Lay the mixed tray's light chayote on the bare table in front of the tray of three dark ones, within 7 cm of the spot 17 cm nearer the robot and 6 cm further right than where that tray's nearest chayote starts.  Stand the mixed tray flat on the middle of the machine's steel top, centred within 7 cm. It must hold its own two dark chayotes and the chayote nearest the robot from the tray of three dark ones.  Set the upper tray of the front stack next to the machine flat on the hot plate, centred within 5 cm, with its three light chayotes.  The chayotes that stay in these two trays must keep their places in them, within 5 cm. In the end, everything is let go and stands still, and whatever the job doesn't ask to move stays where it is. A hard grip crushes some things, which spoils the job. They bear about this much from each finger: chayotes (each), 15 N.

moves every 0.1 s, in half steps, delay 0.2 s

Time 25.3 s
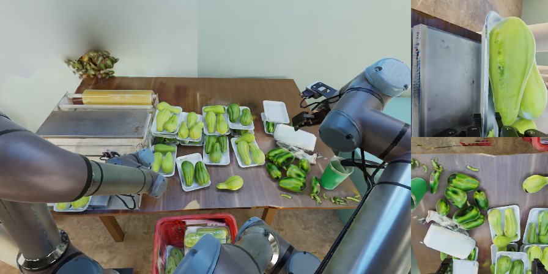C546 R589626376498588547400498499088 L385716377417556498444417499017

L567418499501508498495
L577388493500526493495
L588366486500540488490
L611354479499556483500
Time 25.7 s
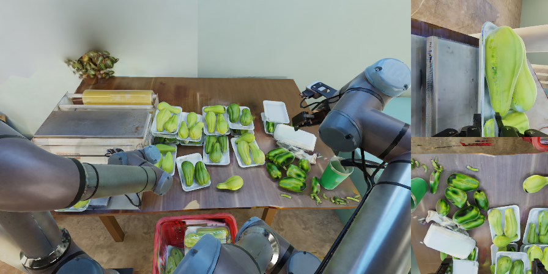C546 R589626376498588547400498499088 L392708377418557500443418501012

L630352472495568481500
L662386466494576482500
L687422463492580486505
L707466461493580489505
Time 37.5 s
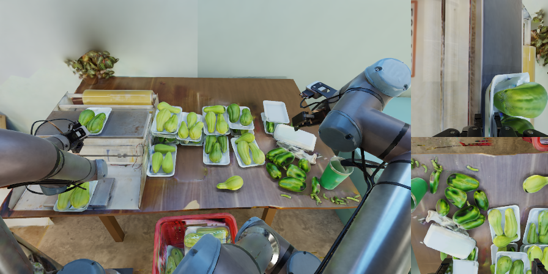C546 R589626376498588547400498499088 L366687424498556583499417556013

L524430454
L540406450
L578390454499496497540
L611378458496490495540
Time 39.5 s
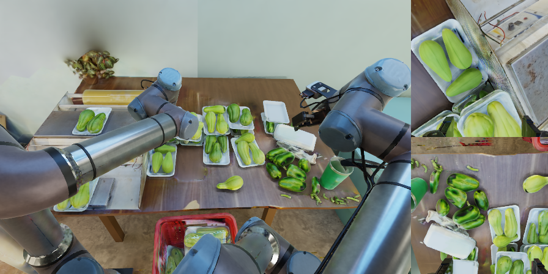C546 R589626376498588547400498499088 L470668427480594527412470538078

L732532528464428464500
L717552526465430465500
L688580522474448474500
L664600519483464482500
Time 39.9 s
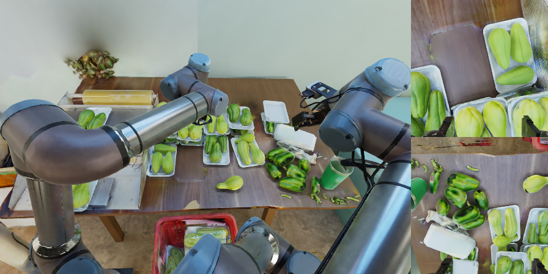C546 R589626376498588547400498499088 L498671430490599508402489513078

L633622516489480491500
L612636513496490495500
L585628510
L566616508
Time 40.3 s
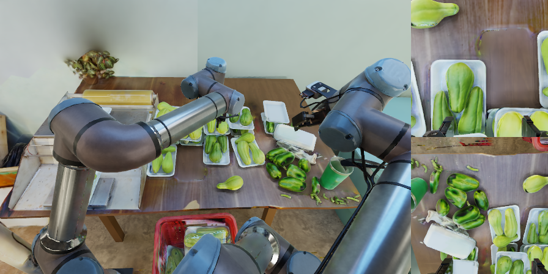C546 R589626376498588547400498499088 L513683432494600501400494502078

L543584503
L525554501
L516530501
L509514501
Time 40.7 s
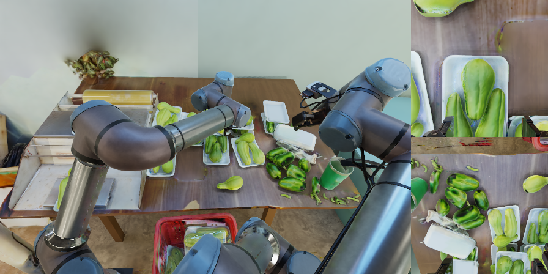C546 R589626376498588547400498499088 L520697433495600501400495502078

L507506500
L504500500
hold
hold
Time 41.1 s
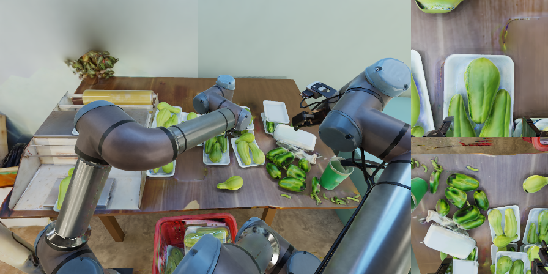C546 R589626376498588547400498499088 L521698433495600501400495502078

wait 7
L499520490
L500540481500504500500
L499572467
L501596456500508500500
L501600456500508500500
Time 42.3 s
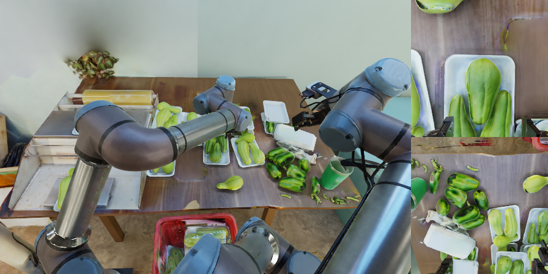C546 R589626376498588547400498499088 L521702431495600501400495502078

L501600461500508500500
L499588471500506500500
L497582482
L497564489
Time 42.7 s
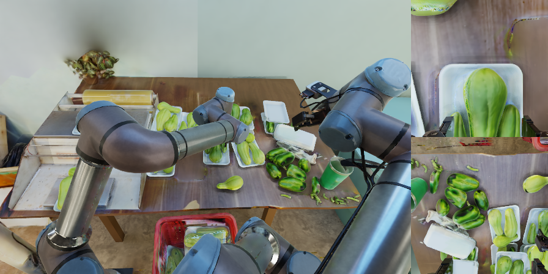C546 R589626376498588547400498499088 L522711427495600502400495505078

L498544492
L499528494
L499518494
L499512497
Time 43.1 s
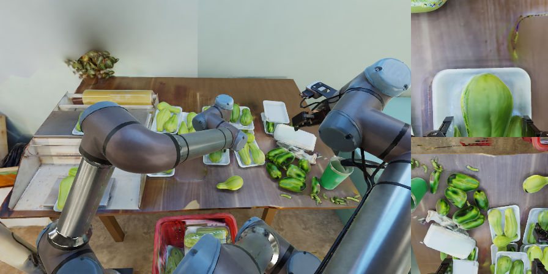C546 R589626376498588547400498499088 L521718426495600502400495506078

L499510497
L499508497
L499506497
hold
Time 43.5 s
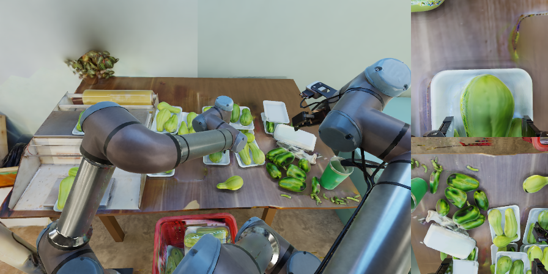C546 R589626376498588547400498499088 L521719426495600501400495506078

hold
hold
hold
hold
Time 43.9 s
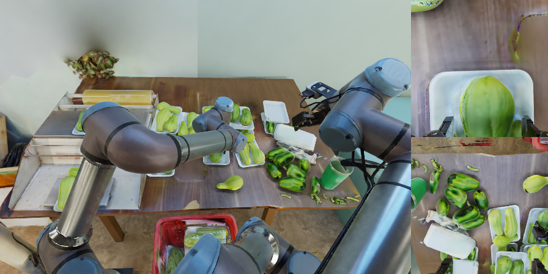C546 R589626376498588547400498499088 L521719426495600501400495506078

L503498499498500499487
L503498499498500499487
L503500499498500499487
L503502499
hold
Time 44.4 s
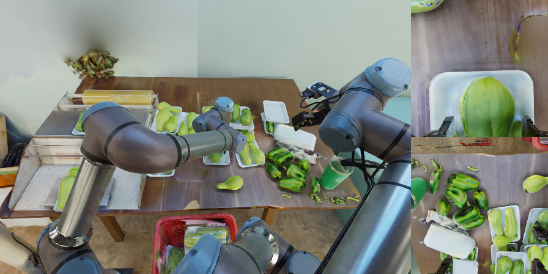C546 R589626376498588547400498499088 L521719426495600501400495506066

L500506500
L500506500
L498506499
L498508499
L498508496
L498508496
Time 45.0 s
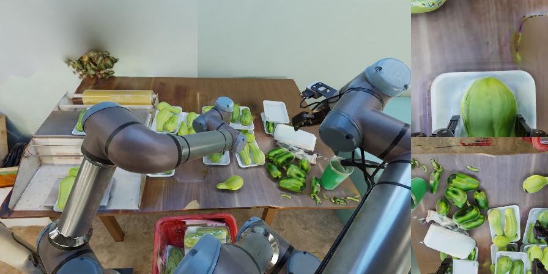C546 R589626376498588547400498499088 L522720425495600501400495506065

L498508496
L498508496
L499506497
L499506497
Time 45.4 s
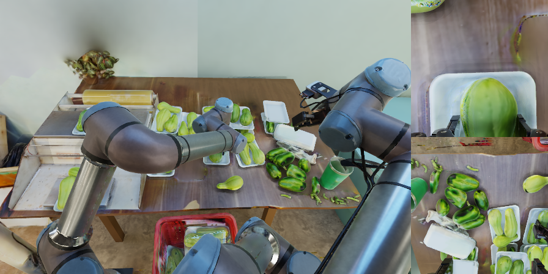C546 R589626376498588547400498499088 L521721425495600500400495506065

L500508496
L500506496
L499508494
L499508494
L498506496
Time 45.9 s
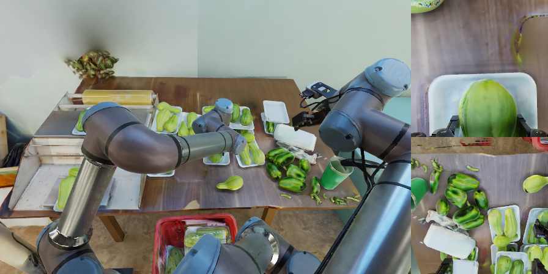C546 R589626376498588547400498499088 L521721425495600501400495506065

L499506494
L499506494
L500504496
L500500500
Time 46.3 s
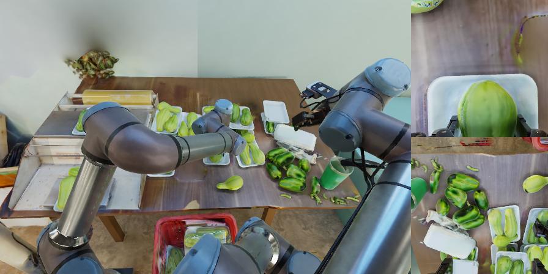C546 R589626376498588547400498499088 L521722424496600501400496506065

hold
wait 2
L500488500
L500474500
L500448500
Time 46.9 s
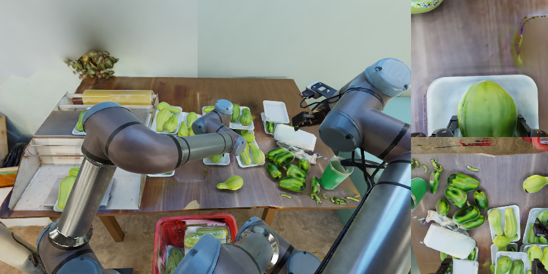C546 R589626376498588547400498499088 L521722424495600500400495506065

L502424501
L502404501
L502396501
L502416501
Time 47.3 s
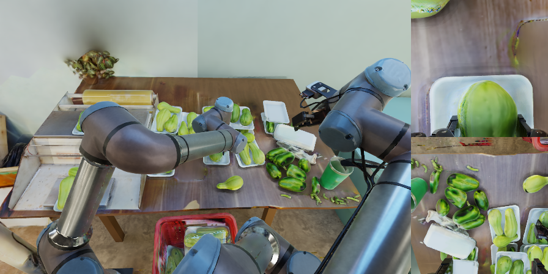C546 R589626376498588547400498499088 L521715424495600500400495506065

L500440500
L500464500
L500478500
L502486501
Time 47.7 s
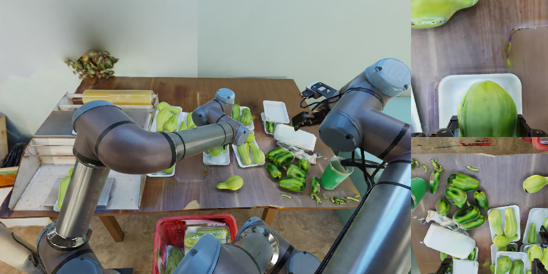C546 R589626376498588547400498499088 L521708424495600500400495506065

L502490501
L502494501
hold
hold
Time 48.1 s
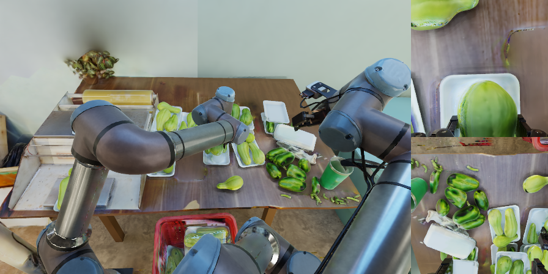C546 R589626376498588547400498499088 L521706424495600500400495506065

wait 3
L496474500
L490448496
L484398492
L480356490
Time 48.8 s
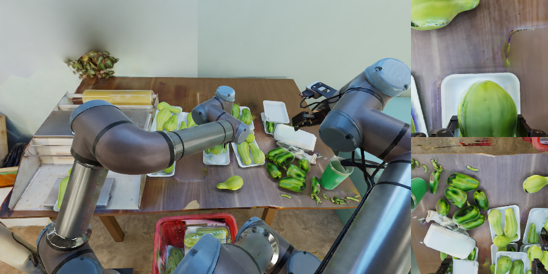C546 R589626376498588547400498499088 L521705424495600501400495506065

L463324491
L449302495
L412310505500486500500
L379324517500470500500
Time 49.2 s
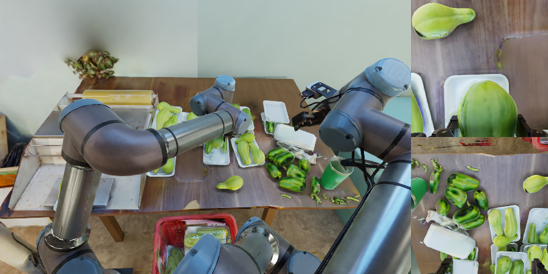C546 R589626376498588547400498499088 L519687423495600501400495506065

L341366533500452500500
L313406544500438500500
L295442554500430500500
L283468561500426500500
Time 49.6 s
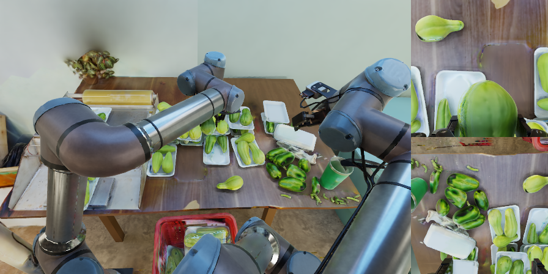C546 R589626376498588547400498499088 L504668426495600500400495493065

L277484564500426500500
L274494565499426502500
L272496564499426502500
L272498564497424501500
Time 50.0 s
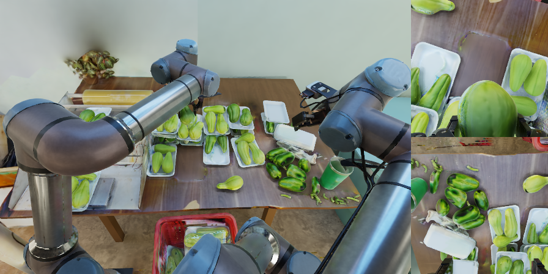C546 R589626376498588547400498499088 L475664435496600499408496460065

L273498567498424499500
L273502567498424499500
L272502569500424500500
L272502569500424500500
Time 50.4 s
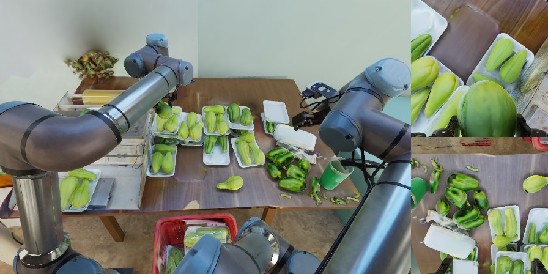C546 R589626376498588547400498499088 L448663443496600497425496434065

L273502567500424500500
L273502567498424499500
L273502567497426501500
L273502567497426501500
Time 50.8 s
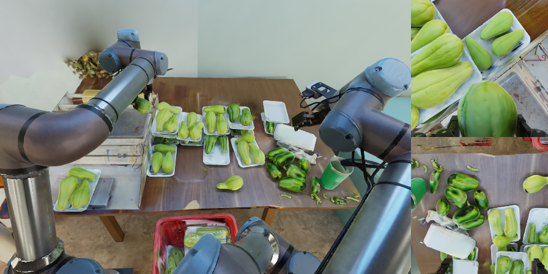C546 R589626376498588547400498499088 L425663450497600497446496416065

L273502567497426501500
L273502567500426500500
L292512560500430500500
L309520554500436500500
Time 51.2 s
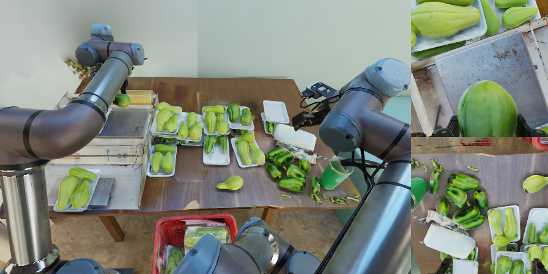C546 R589626376498588547400498499088 L398662459498600495474495403065

L351536540498454499500
L386546528498470499500
L427540516498482499500
L455532508498492499500
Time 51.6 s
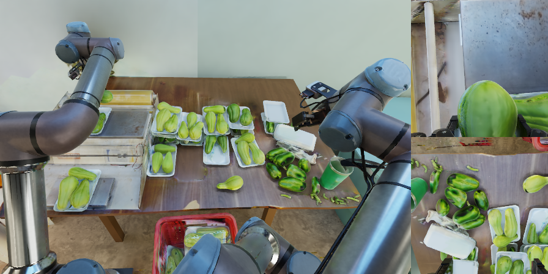C546 R589626376498588547400498499088 L376665465500600495499495400065

L475520503
L487512502
L493508500
L496506500
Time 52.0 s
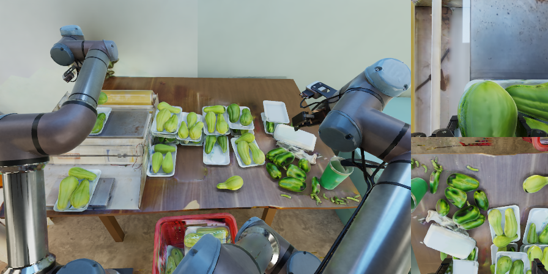C546 R589626376498588547400498499088 L372668466500600495502495400065

L497506501
L497504501
hold
hold
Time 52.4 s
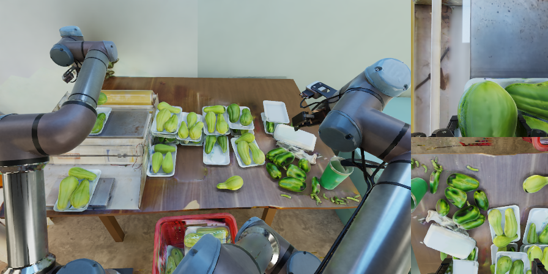C546 R589626376498588547400498499088 L371669466500600495502495400065

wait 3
L499516497
L499532494
L499552494
L499562494
L499560497
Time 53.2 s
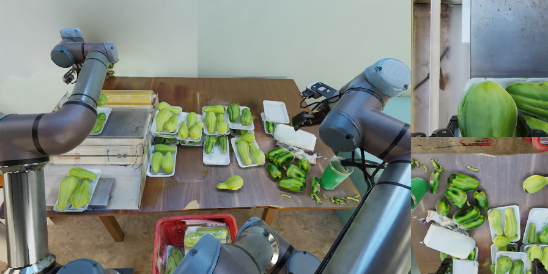C546 R589626376498588547400498499088 L371672466500600494502494400065

L499556497
L498548499
L498540499
L498526499
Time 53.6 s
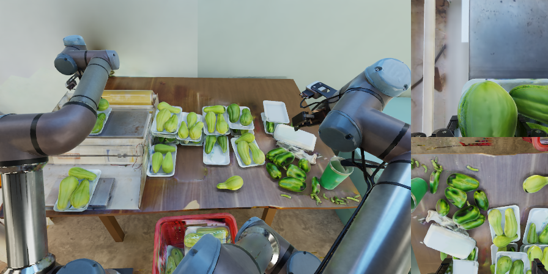C546 R589626376498588547400498499088 L371679465500600494502494400065

L500516500
L500508500
hold
hold
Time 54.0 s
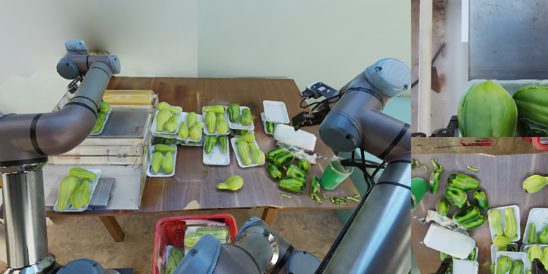C546 R589626376498588547400498499088 L371682465500600495502495400065

hold
hold
L500496500502498501508
L500494500502498501508
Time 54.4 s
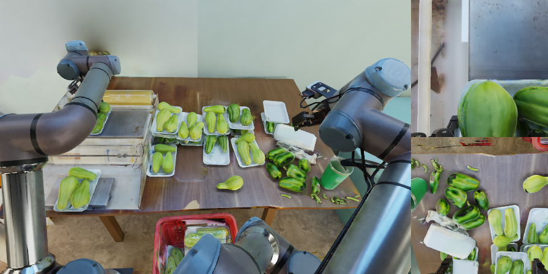C546 R589626376498588547400498499088 L371683465500600495502495400065

L500480500499498502508
L500464500499500502507
L501440498
L502418501
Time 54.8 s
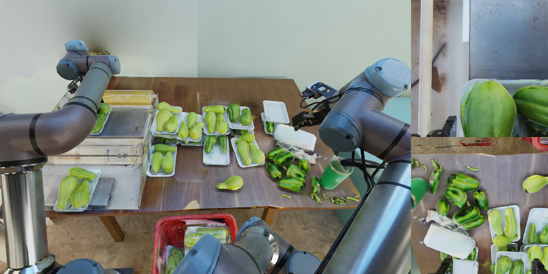C546 R589626376498588547400498499088 L371681465500600495502495400073

L503394495
L505376491
L520370456500500500515
L534368422500500500515
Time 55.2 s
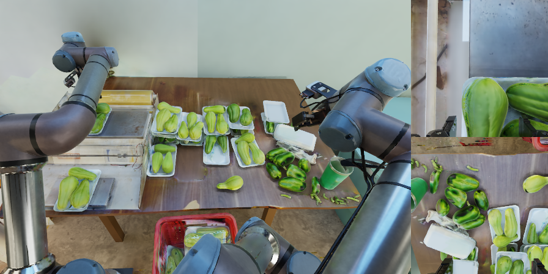C546 R589626376498588547400498499088 L371670465499600495502495400072

L549374387500500500515
L558378360500500500514
L561394352
L562404350
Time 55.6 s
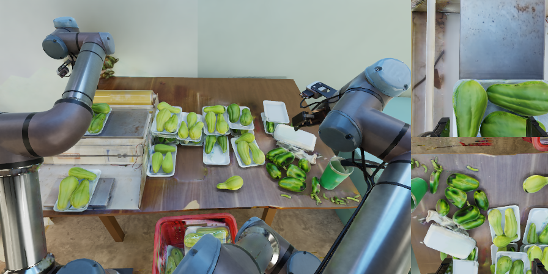C546 R589626376498588547400498499088 L376653453499600495502495400087

L553422373
L545436394
L531458427
L521474454
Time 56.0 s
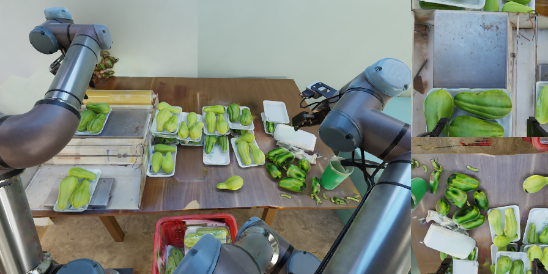C546 R589626376498588547400498499088 L382643439499600495502495400087

L513488475
L507494488
L506498494
L504500498
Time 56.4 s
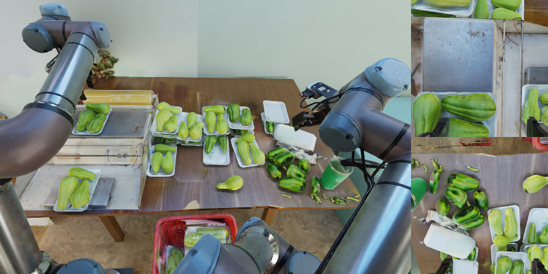C546 R589626376498588547400498499088 L384640433499600495502495400087

hold
hold
hold
hold
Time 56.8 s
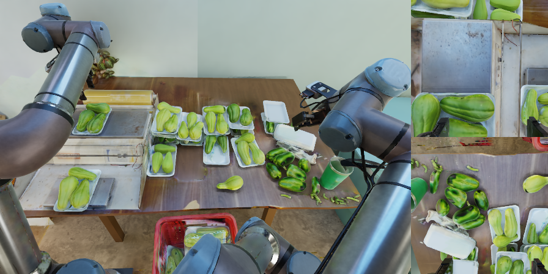C546 R589626376498588547400498499088 L384640433499600495502495400087

hold
hold
hold
hold
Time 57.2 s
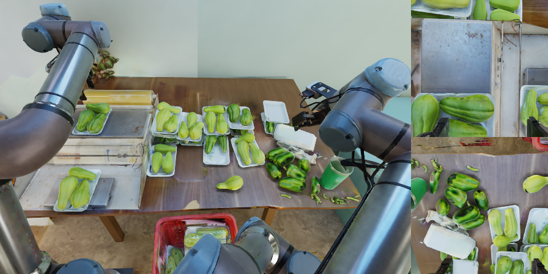C546 R589626376498588547400498499088 L384640433499600495502495400087

hold
hold
hold
hold
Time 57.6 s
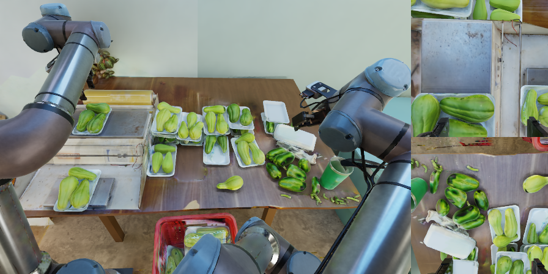C546 R589626376498588547400498499088 L384640433499600495502495400087

hold
hold
hold
hold
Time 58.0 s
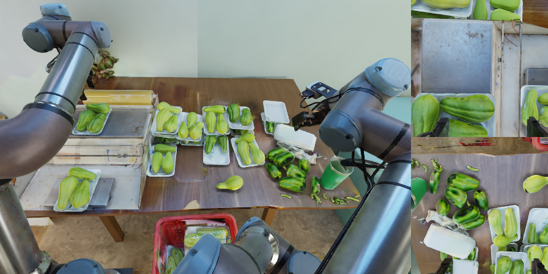C546 R589626376498588547400498499088 L384640433499600495502495400087

done
